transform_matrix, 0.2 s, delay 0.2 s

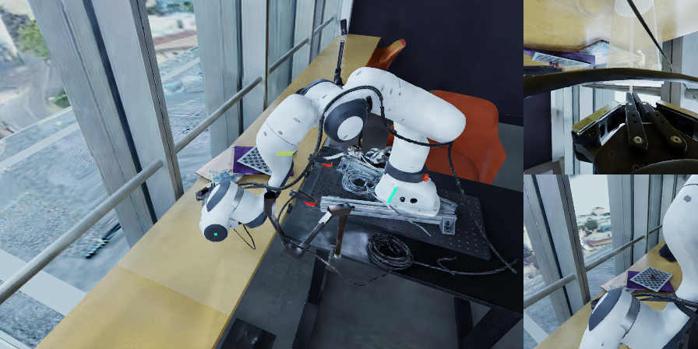R 643 243 152, 55 -78 -29, 82 58 0, 5. Camera 87 993 935, 33 -71 -62, -91 -42 0
matrix: -0.172 0.816 0.551 0.643 0.236 0.578 -0.782 0.243 -0.957 -0.004 -0.291 0.152; gripper: 0.005

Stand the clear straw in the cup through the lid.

matrix: -0.177 0.810 0.558 0.646 0.240 0.586 -0.774 0.243 -0.955 -0.003 -0.298 0.151; gripper: 0.000
